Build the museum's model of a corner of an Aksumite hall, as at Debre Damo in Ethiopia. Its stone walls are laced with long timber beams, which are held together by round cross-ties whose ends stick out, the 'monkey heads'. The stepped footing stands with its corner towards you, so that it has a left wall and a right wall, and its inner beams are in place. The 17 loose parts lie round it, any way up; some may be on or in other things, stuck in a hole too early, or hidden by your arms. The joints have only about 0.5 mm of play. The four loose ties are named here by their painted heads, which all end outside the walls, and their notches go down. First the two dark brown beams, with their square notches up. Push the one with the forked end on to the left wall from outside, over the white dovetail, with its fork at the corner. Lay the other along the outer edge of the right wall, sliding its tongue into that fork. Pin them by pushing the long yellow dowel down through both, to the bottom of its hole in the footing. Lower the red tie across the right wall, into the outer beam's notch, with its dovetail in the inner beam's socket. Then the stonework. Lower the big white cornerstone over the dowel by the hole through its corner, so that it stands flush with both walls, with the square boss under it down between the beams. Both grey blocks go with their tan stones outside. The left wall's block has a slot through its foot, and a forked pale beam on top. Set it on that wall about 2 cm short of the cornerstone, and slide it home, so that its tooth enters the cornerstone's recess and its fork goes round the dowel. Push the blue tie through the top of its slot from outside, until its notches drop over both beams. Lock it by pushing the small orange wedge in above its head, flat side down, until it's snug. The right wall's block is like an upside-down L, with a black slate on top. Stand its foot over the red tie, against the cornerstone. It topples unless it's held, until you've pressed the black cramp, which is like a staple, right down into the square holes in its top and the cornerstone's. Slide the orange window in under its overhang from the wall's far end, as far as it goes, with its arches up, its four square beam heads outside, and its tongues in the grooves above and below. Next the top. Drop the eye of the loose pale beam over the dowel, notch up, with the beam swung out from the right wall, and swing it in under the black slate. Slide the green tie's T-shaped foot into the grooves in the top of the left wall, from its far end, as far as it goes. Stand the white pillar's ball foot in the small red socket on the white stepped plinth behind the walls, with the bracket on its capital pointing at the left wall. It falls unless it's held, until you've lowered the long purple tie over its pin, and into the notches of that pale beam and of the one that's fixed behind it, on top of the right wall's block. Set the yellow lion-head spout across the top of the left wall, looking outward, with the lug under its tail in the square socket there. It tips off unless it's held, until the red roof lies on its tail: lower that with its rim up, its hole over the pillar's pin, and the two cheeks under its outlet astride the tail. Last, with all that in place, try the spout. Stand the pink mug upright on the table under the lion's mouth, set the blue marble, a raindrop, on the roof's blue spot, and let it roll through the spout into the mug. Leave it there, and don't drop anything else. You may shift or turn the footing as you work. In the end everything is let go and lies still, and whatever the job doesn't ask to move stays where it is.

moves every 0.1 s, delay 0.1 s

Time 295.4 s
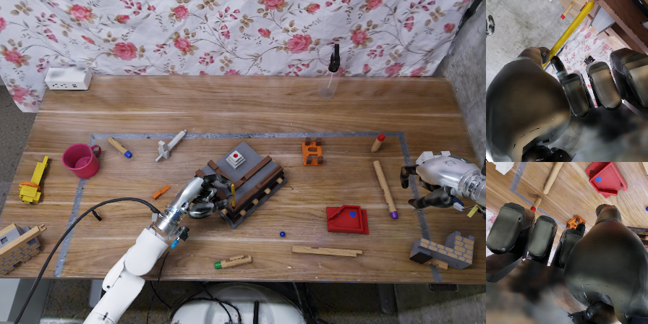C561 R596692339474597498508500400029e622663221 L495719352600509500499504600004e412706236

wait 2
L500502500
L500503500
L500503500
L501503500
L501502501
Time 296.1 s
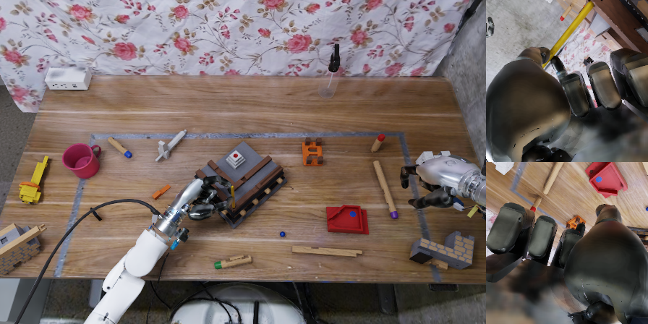C561 R596692339474597498508500400029e622663221 L495721351600510500499504600004e412706236

L501502501
hold
L501499502
L501497502
L501497502
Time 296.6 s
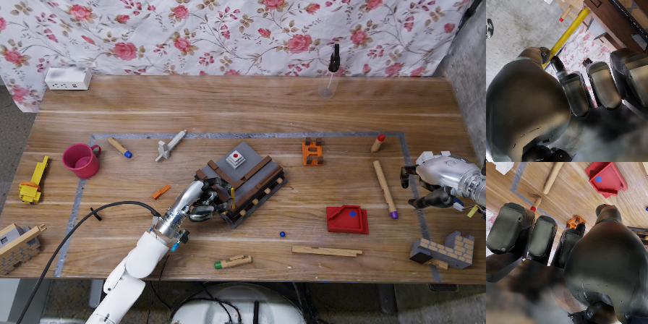C561 R596692339474597498508500400029e622663221 L495723351600510500499505600004e413706236

L501497502
L501497502
L500498502
L500498501
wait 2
L499503500
L499506500
L500509501
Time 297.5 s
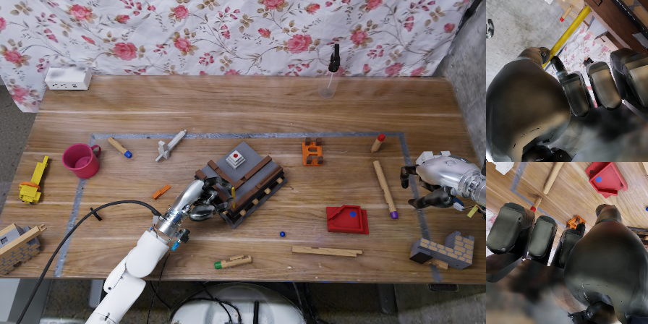C561 R596692339474597498508500400029e622663221 L495723351600509500500504600004e413706237

L500509501
L500509501
L500508500
L500506500
L500506500
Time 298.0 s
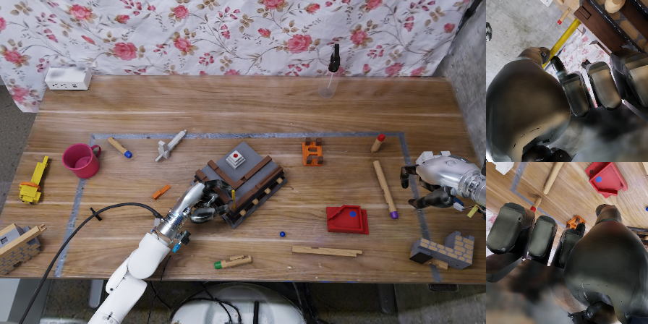C561 R596692339474597498508500400029e622663221 L495727351600509500500504600004e415706238

L500507500
L500505501499499499499
L500503501
hold
hold
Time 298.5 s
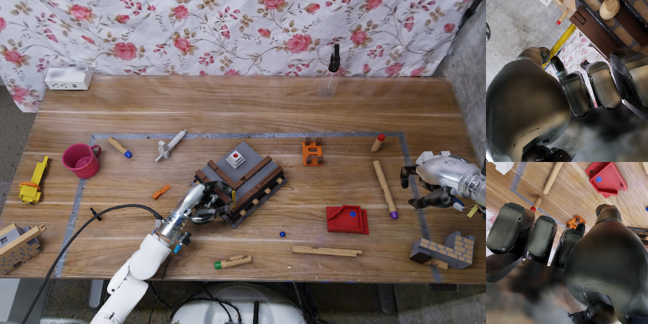C561 R596692339474597498508500400029e622663221 L495728352600509501499504600004e416706239

hold
L499502499
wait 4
L500501500500500500516
L500501500500500500516
L500501500500500501511
hold
L497496499
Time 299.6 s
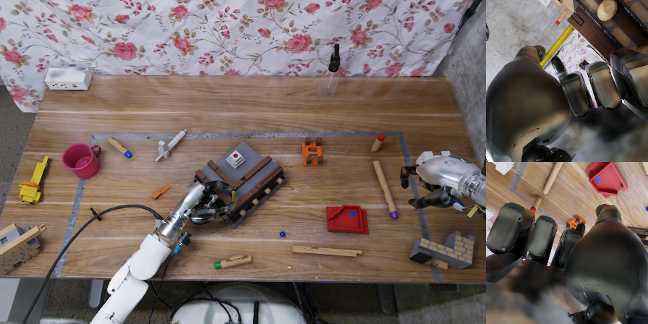C561 R596692339474597498508500400029e622663221 L495728352600509501499505600015e415706239

L493496499
L488495499
L486495498
L483493498
L482492497
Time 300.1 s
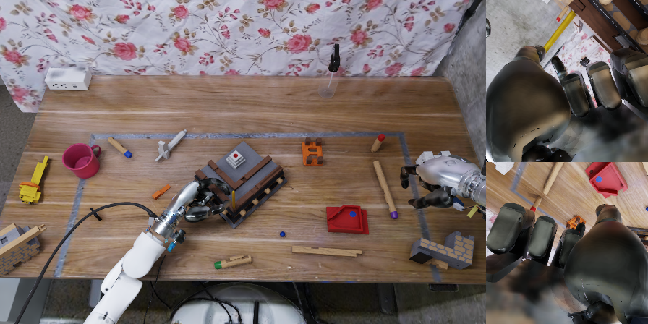C561 R596692339474597498508500400029e622663221 L490724352600509501499504600015e413705238

L488496498
L495501498
L500503498
L500502498
L500502498
L500502498
L500502499
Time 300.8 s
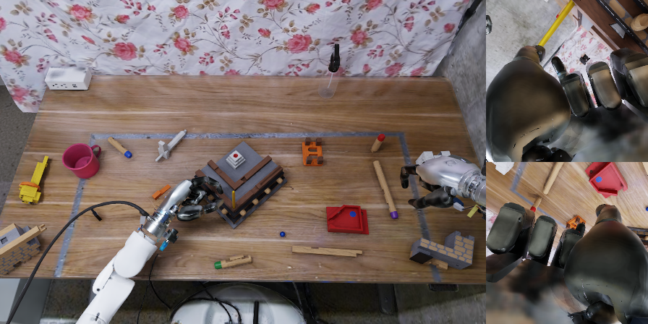C561 R596692339474597498508500400029e622662221 L487723352600509501499504600015e409704236

hold
hold
R500503506501498496500 L486495498500501503500
R501507512503496493500 L472489496500501506500
R502509515503494492500 L462485496501500507500
R502507509502496495500 L475491495501500505500
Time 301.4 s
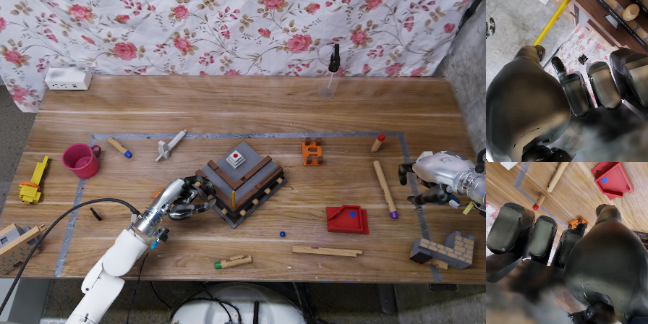C561 R596694342482598500513502401029e623661224 L478719351599515500499504600015e404701234

R502508513502497494500e500499512 L476493494500501508500
R503511520503496493500e499498517 L471491493500501511500
R502513524503494492500 L463486495501501513500
R502509515501496494500 L476492495500501509500
R502511516501496494500e497504517 L476493494500501510500
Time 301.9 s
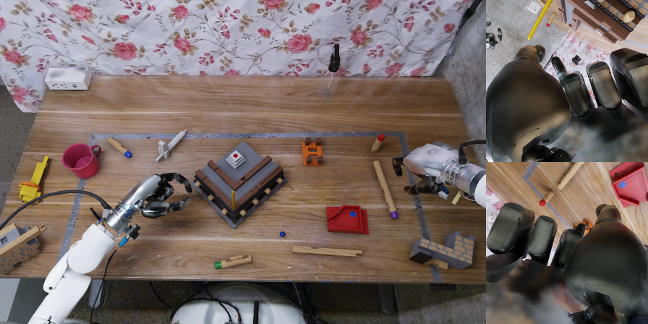C561 R597699350493600502521504402029e623658231 L465714350595530499500503600015e392693230

R503513523503495493500e495509522 L471492492500502512500
R502515528503495493500 L463487494501501514500
R500509518502497495500 L476492496501501509500
R501510518502497494500 L478493494500501509500
R502512524503495493500e491513524 L472492493500501511500
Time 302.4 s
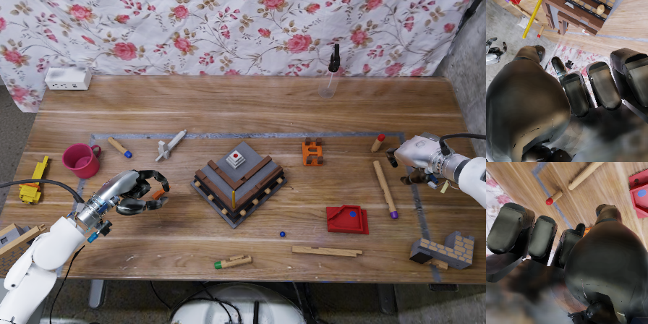C561 R599705360505600506528505404029e622659240 L452711347589546498502502600015e382683227

R503515528503494492500e488516529 L464487494501501514500
R499509518501497496500 L478494495500501509500
R500507519502497496500 L479495494500501509500
R502511525503496494500 L473493493500502511500
R502516529503495493500 L465488494501501513500
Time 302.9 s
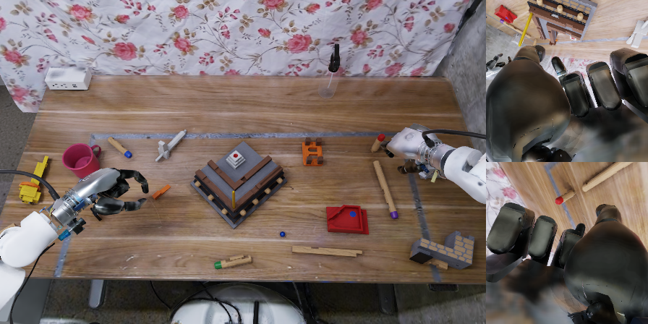C561 R601711372516598511535505407029e618663250 L438705345579562497503501600015e376673225

R501516530503494492500 L465489494500501514500e488473494
R501516530503494492500 L465490493500501515500e490476494
R500515528502495493500 L468490493500502514500
R501515529502495493500 L468490493500502514500
R502516532503495492500 L466489493501501515500
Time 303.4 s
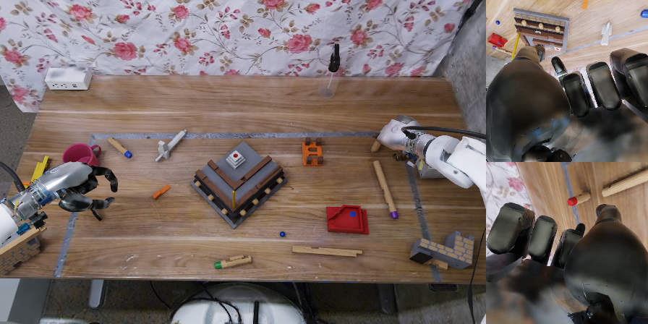C561 R603719386528594518545504411029e612665262 L421700342561579496506501600015e371663223

R502515528503495493500 L469489495501501513500
R501517527502495493500 L471489495501501512500
R503517526502495493500 L472491495500501513500
R501515524502496494500 L475490496501501512500
R501509515501498496500 L485493498501501507500e500502500
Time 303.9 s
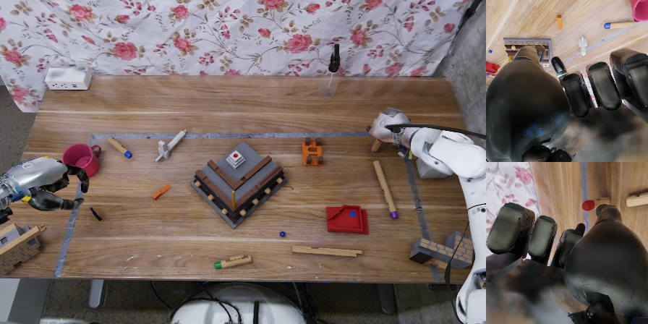C561 R605727399538589525553501415029e606663273 L407695340541591497507500600015e370659221

R501508511501499498500 L490496499500500506500e501504501
R502509511501499498500 L492494501501500506500
R503510510 L494489503503501505500
R501508508500499498500 L495491502502501504500
R502506507 L495493502502500504500
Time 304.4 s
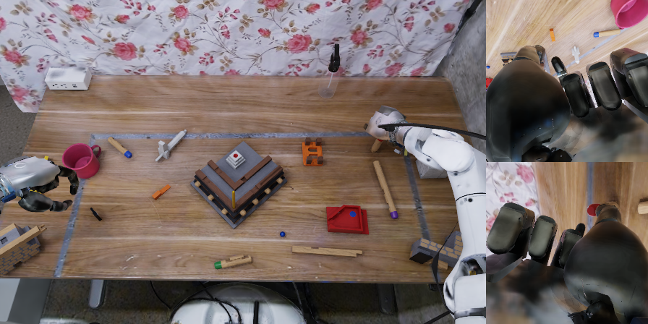C561 R606731404541587526554500416029e602662278 L403695339532595496508502600015e370659221

R501506506 L496493502502500504500
R501505506501499499500 L497494501501500503500
R501505506 L496496501501500503500
R501505505 L496496501501501503500
R500503504 L498497501
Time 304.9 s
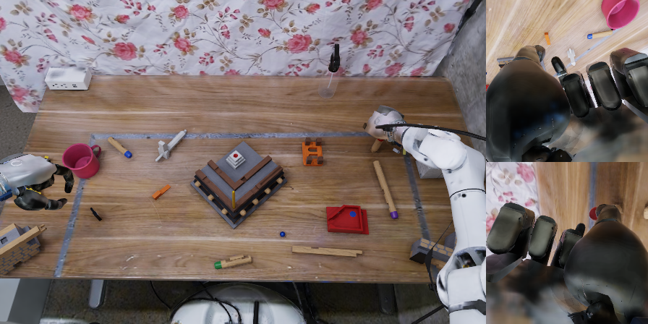C561 R607734407542587528555500417029e599662281 L401693339526596497509500600015e370658221

R500500502 L499498501
L500498501
L500498501
L500498501
L500498501
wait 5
R501506501
R502511502
R502513501
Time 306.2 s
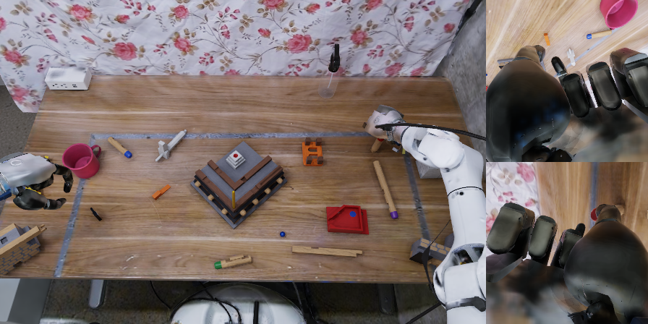C561 R607736408542586528555501417029e598661282 L400692339526597497509500600015e370658222

R501508500
R501506501
R502507501
R502509501
R503509500
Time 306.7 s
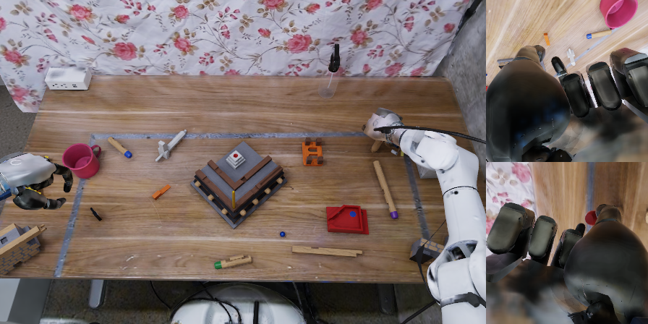C561 R608739408542586528555500417029e596661284 L400692339526597497509500600015e370658222

R502508501
R502505500
R500502500
hold
hold
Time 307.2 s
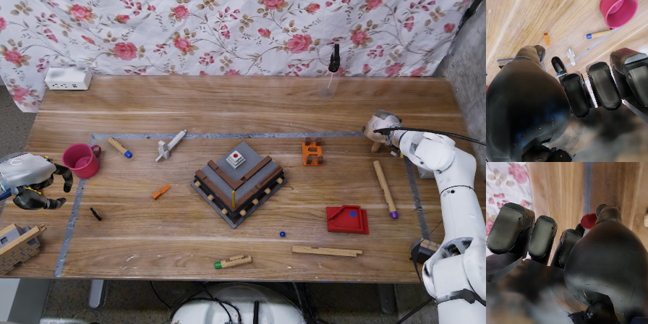C561 R608741409542587528555500417029e594661285 L400692339526597497509500600015e370658222

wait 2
R500501499500500499470
R501501499500500499470
R500501500500500500486
R500501500500500500486
R500501500499500500486
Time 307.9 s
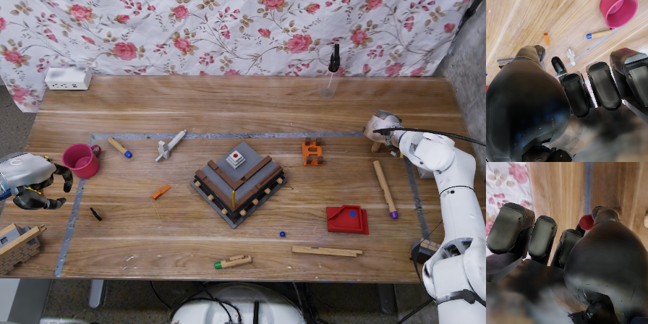C561 R609741409542586528555500417018e594661285 L400692339526597497509500600015e370658222

hold
hold
hold
hold
R500490499
R500480499
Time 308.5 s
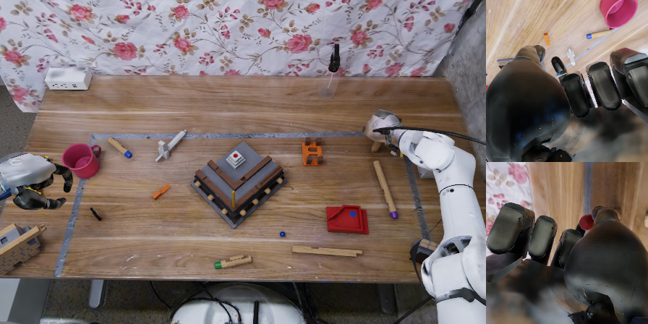C561 R608741408542587527555499417018e595660285 L400692339526597497509500600015e370658222

R500472502
R499471503
R499481503
R500490503
R500496501
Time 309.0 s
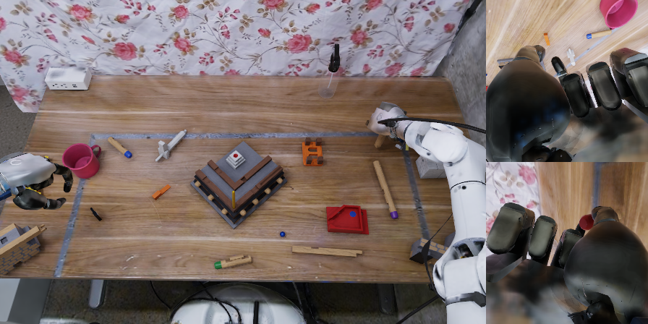C561 R609732408542587527555499417018e598659284 L400692339526597497509500600015e370658222

R500497501
R500497501
hold
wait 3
R488494494503498504490
R476489487506496508490
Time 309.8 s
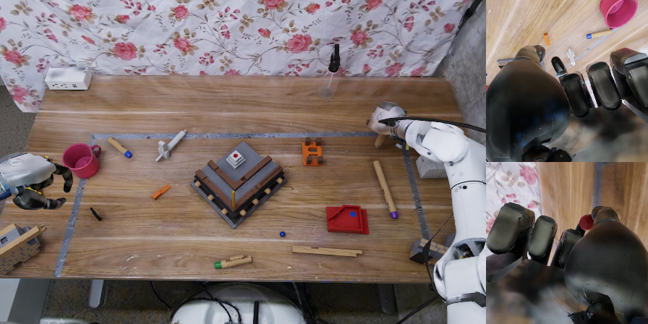C561 R607730408540587529556502417018e600660281 L400692339526597497509500600015e370658222

R473494483509494511490
R474500483510493514490
R475504482509493516490
R475504482508495516490
R475504482507496516490
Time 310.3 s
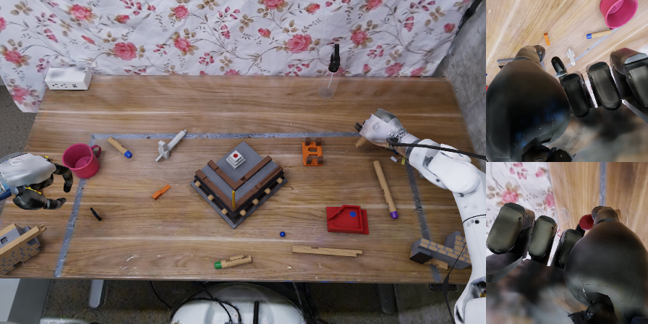C561 R593727401514587547560530426018e607669267 L400692339526597497509500600015e370658222

R474504482507496517490
R475505483506498518490
R475505483505499518490
R473505483505499519490
R473505483504500519490
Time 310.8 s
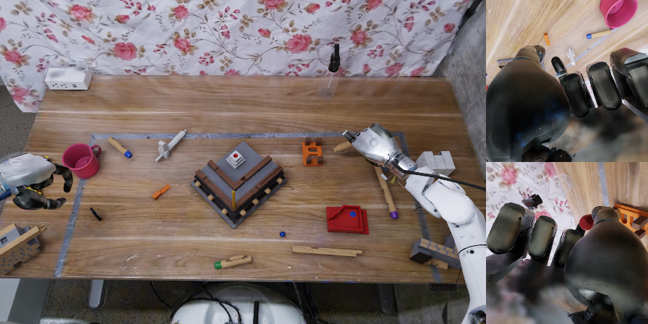C561 R579727394485580558550556434018e607677257 L400692339526597497509500600015e370658222

R473505483503501519490
R473504483503502519490
R472504483502503519490
R472505482501504519490
R472504482500504519490
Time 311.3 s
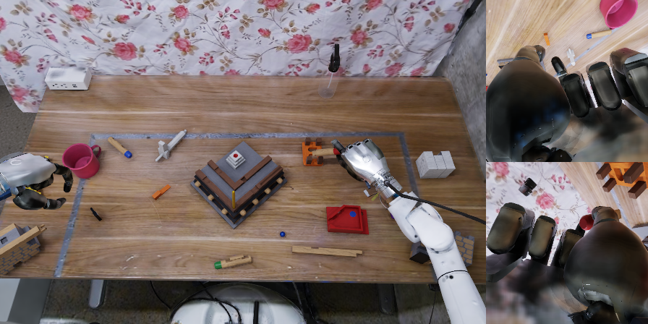C561 R566728387463568563525573436018e603687248 L400692339526597497509500600015e370658222

R472503483500505519490
R472502483499506519490
R471503482498507519490
R471503482496507518490e484518475
R471503483496508518490e483517475
